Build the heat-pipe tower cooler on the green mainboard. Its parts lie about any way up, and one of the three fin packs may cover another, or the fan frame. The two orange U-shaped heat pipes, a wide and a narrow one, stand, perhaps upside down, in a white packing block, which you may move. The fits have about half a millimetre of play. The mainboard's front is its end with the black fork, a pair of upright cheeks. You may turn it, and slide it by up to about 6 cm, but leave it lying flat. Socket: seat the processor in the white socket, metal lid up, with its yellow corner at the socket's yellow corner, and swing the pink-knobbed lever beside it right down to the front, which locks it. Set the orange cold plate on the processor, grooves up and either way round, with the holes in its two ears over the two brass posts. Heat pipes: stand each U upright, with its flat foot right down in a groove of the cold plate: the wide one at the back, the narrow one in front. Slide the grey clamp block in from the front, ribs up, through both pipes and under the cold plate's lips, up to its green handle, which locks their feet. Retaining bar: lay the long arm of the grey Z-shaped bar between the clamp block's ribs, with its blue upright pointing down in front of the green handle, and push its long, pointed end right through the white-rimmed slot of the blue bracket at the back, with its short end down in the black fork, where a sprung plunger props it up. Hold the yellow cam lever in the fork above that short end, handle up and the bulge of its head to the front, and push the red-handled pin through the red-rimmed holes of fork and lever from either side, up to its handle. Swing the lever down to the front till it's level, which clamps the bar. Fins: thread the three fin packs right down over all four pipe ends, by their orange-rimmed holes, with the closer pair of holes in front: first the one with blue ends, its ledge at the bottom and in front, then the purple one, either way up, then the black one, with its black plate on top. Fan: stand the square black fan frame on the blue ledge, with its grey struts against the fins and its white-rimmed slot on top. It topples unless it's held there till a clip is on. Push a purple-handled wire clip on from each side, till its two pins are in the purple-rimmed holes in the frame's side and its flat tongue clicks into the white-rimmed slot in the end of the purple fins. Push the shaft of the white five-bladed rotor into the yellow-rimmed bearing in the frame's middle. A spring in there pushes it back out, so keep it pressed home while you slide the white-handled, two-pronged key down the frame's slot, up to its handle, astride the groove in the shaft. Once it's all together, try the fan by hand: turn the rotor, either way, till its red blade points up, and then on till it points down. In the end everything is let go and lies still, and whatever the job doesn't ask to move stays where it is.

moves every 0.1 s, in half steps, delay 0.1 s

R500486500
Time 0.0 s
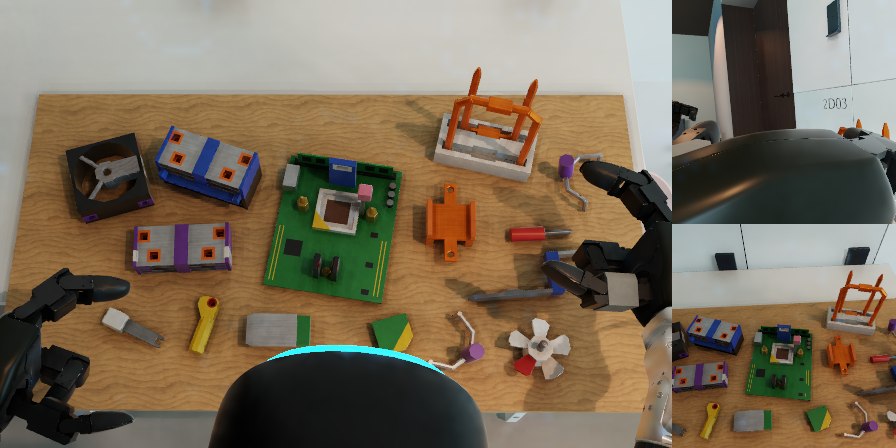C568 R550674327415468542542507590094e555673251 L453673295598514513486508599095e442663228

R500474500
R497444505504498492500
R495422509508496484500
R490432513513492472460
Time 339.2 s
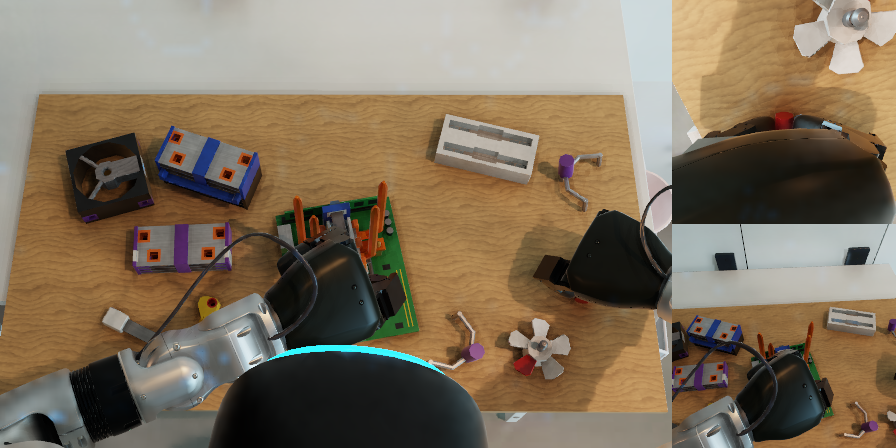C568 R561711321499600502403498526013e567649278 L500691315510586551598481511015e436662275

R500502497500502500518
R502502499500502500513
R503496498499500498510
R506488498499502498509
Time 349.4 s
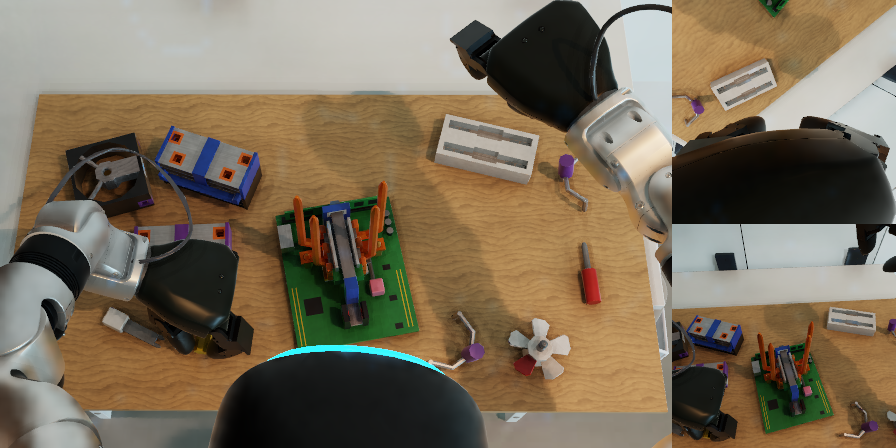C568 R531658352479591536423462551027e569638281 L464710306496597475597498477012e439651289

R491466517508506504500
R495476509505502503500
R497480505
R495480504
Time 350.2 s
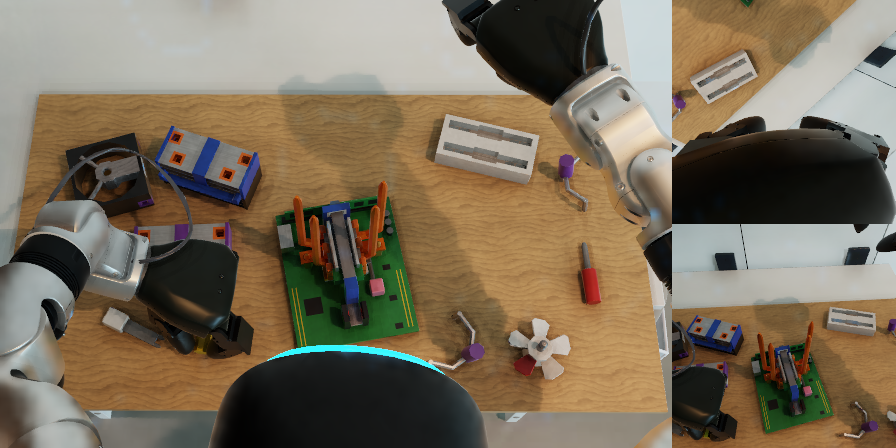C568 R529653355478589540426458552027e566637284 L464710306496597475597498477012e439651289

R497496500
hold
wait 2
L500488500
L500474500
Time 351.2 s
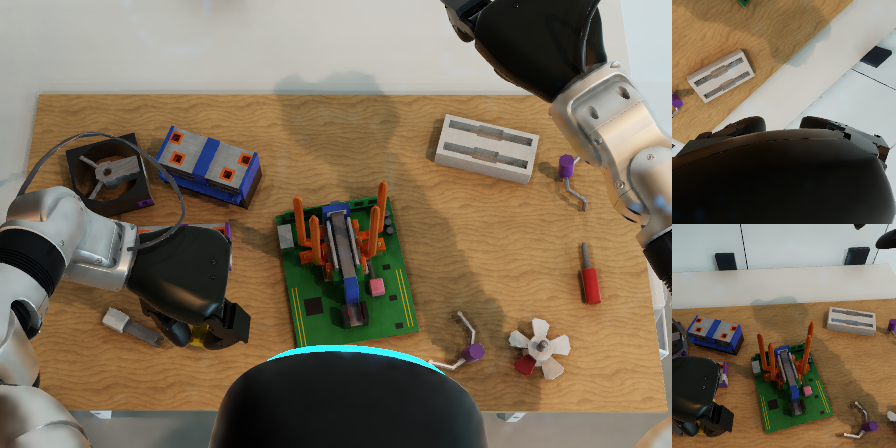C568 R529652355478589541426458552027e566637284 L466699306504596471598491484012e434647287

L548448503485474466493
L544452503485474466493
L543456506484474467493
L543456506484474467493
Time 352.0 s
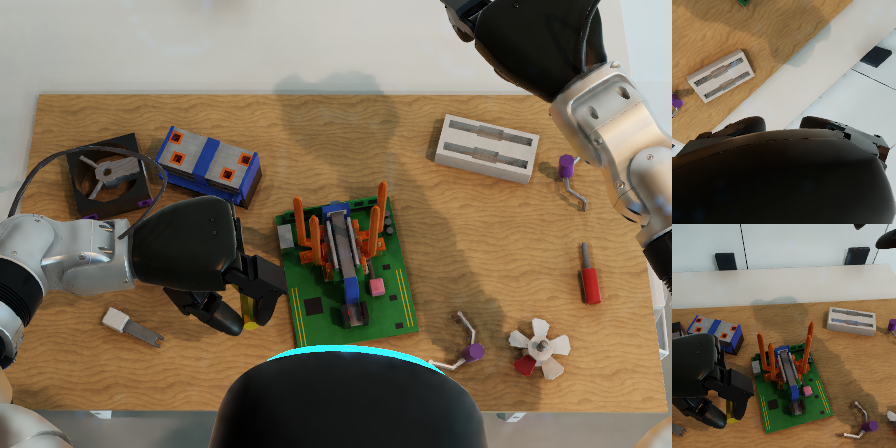C568 R529652355478589541426458552027e566637284 L480685307549579463587455520012e430648282

L542458505485474468493
L542458505485474468493
L542458505485474468493
L542458505487472467493
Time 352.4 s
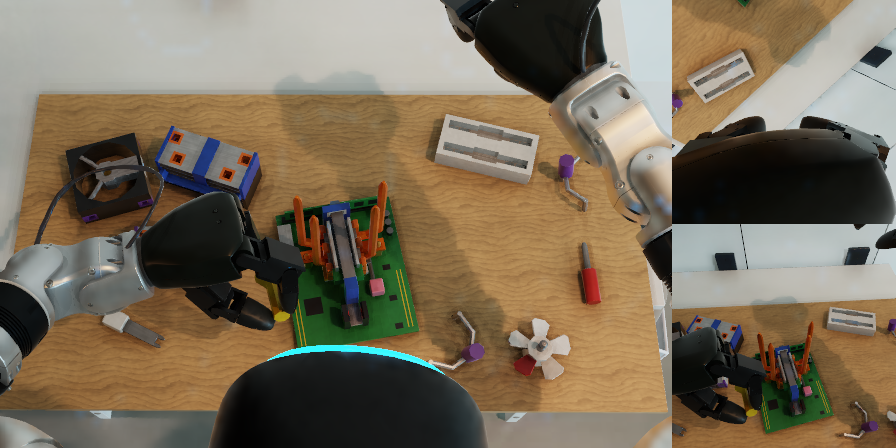C568 R529652355478589541426458552027e566637284 L487678307568565465573444538012e429649279

L541456506487472467493
L541456506487472467493
L541454506487472467493
L542456505487474467493
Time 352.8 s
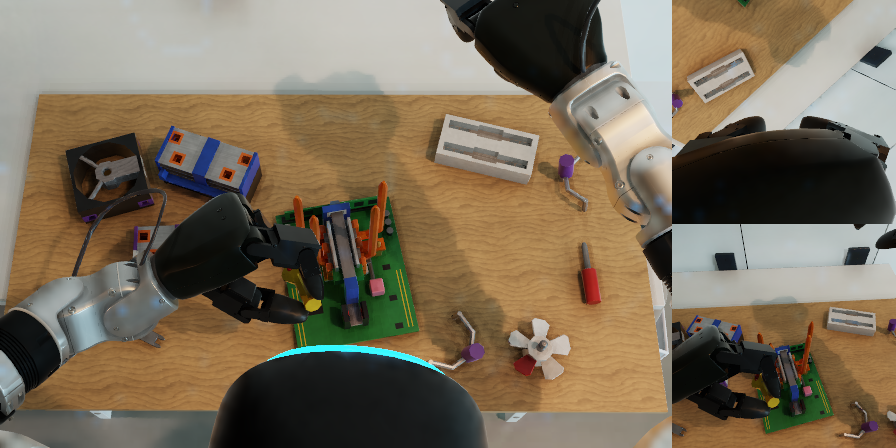C568 R529652355478589541426458552027e566637284 L492673307582550472556437553012e428651276

L544456503487474467493
L544456503487474467493
L542456502486474470493
L541456500486474470493
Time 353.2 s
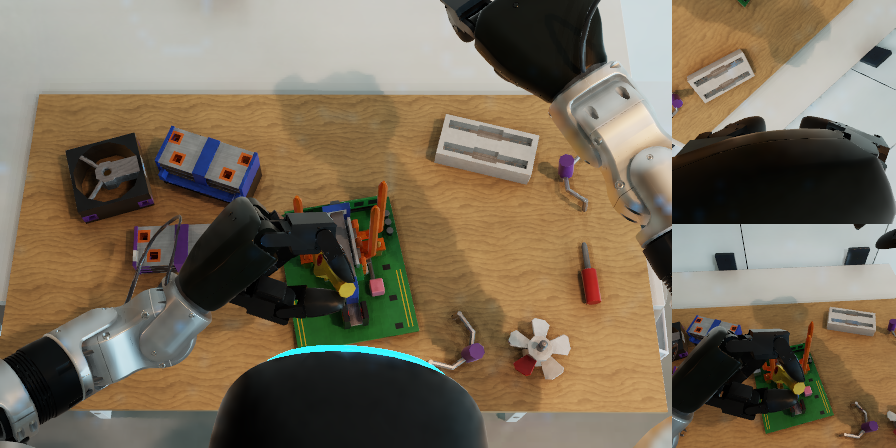C568 R529652355478589541426458552027e566637284 L500665308595528485531434568012e429655273

L531466501491480476493
L522476498495488484493
L512486498499494493493
L506492495
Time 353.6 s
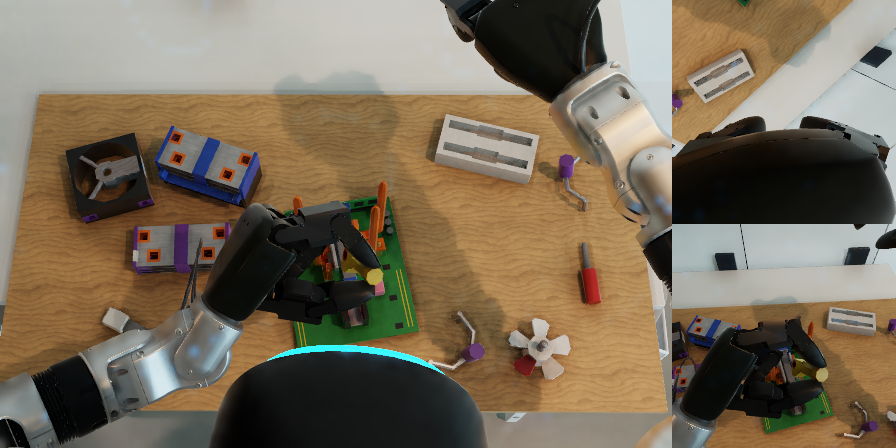C568 R529652355478589541426458552027e566637284 L504662309598518493517435574012e431658272

L505494496
L503494495
L503494495
L503494495
L502494496
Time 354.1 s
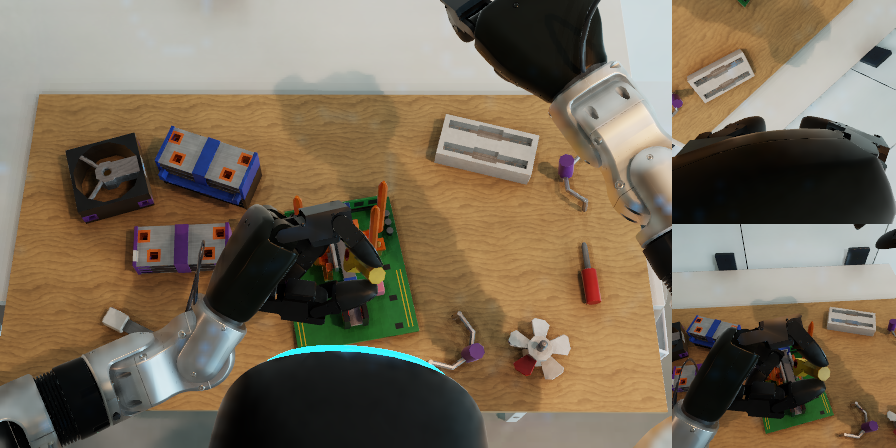C568 R529652355478589541426458552027e566637284 L504661309598517494516435574012e431659272

L503496498
hold
hold
hold
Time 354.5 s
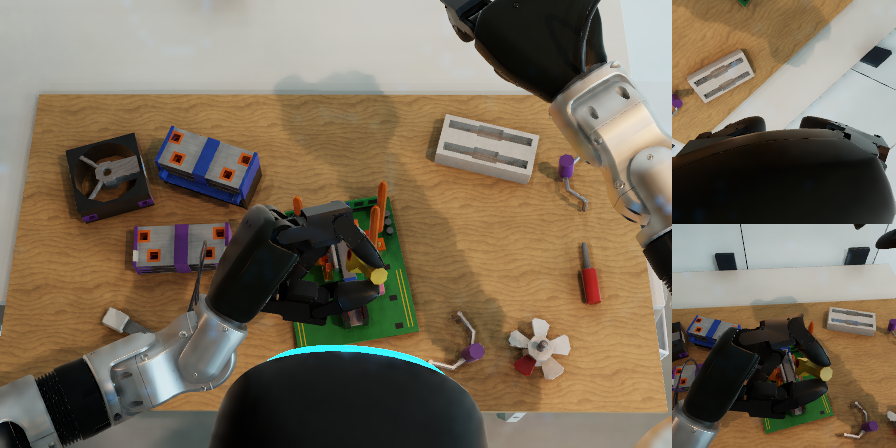C568 R529652355478589541426458552027e566637284 L505661308598517494516434574012e431659272

hold
R496506485496500514525
R492514471492498529525
R486516460490496542521
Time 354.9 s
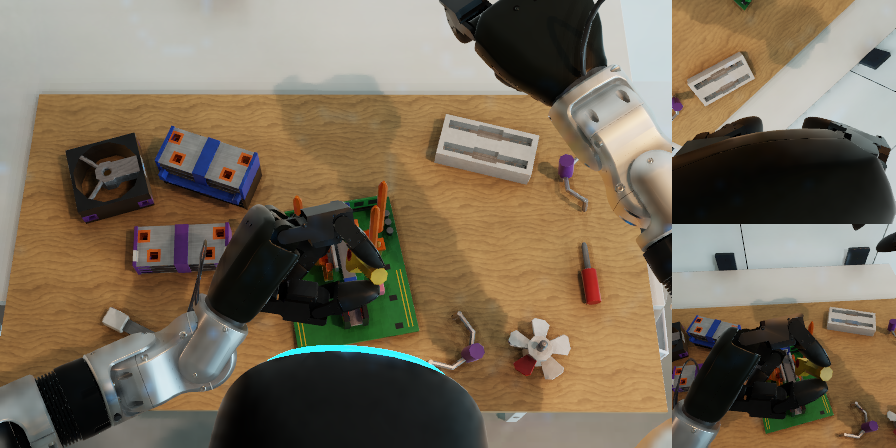C568 R528654353472588538429454553039e567639282 L505661308598517494516434574012e431659272

R487512462489496544514
R486510460489496544510
R488512459489496544507
R488512459489496544506
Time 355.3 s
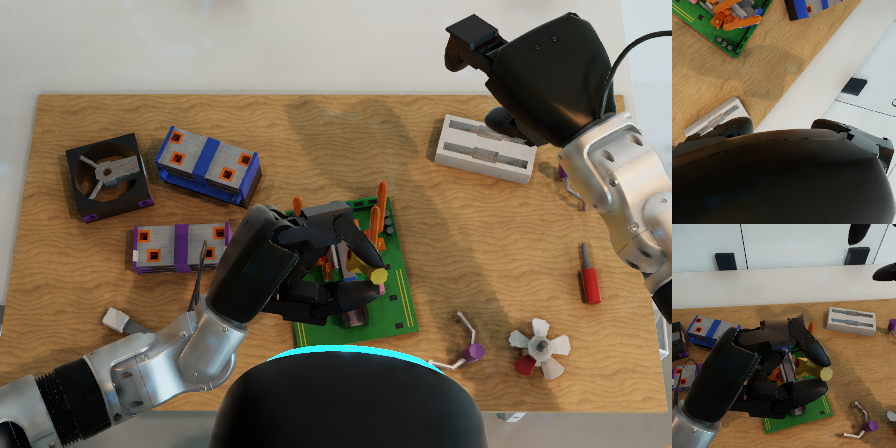C568 R526657347451581532440442555047e570643278 L505661309598517494516434574012e431659272

R486512460488496543506
R486510460488496543505
R488512459489496544505
R488512459489496544505
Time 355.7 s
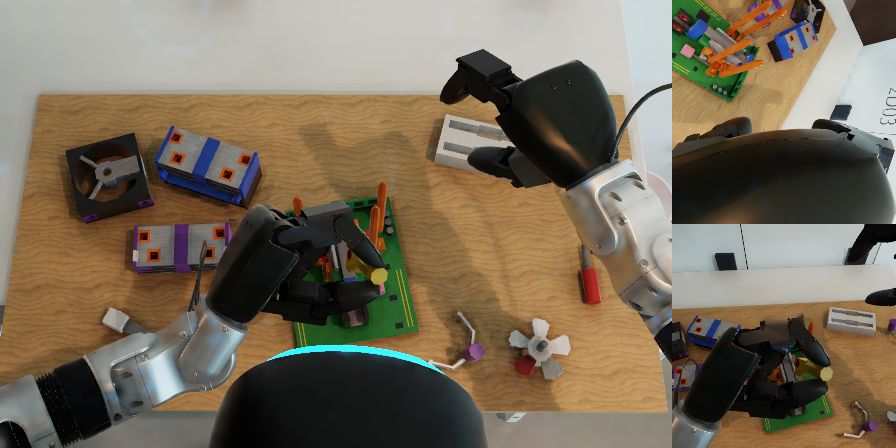C568 R524660339429566525458432560048e572648271 L505661309598517494516434574012e431659272

R486512457489494544505
R483512457489494544505
R483514457488494546505
R483514457488494546500
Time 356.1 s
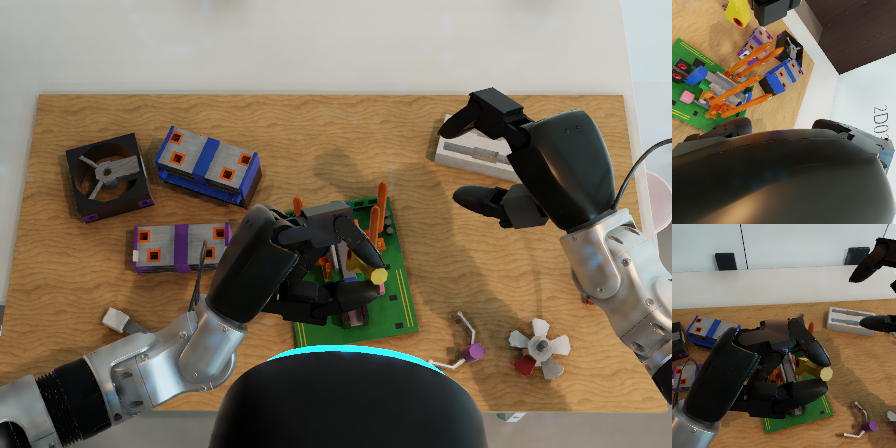C568 R522663332414547520475427564048e572653266 L505661309598517494516434574012e431659272

R483514457488494546500
R486518457488496543500
R488518456488496543500
R487520454487494544500
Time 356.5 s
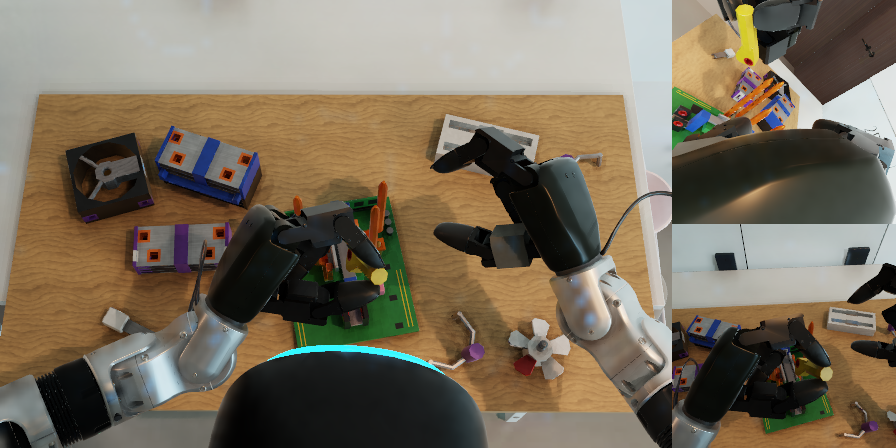C568 R519666325404524515493427568048e570659261 L505661308598517494516434574012e431659272

R484520454487494544500
R481522454487494544500
R478522453487494544500
R470518462489494537500
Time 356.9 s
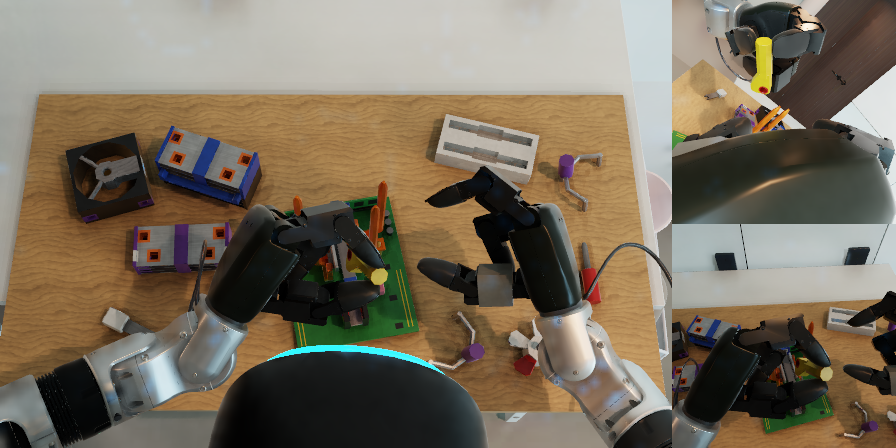C568 R517668318401499512510432573048e566664257 L505661308598517494516434574012e431659272

R466512471490496529500
R467510475491496520500
R471510477491496515500
R473508478493496511500
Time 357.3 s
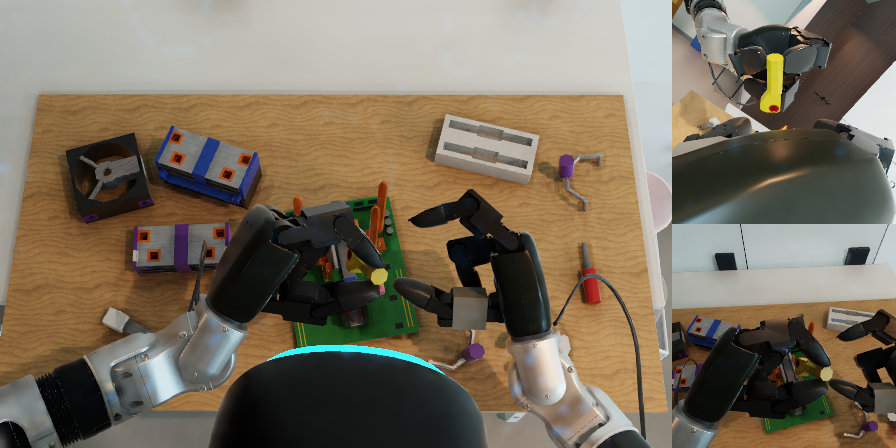C568 R513669316402487512518437575048e563668255 L505661308598517494516434574012e431659272

R473506483495496507500
R474506487495496504500
R474506487497494502500
R473504488497494502500
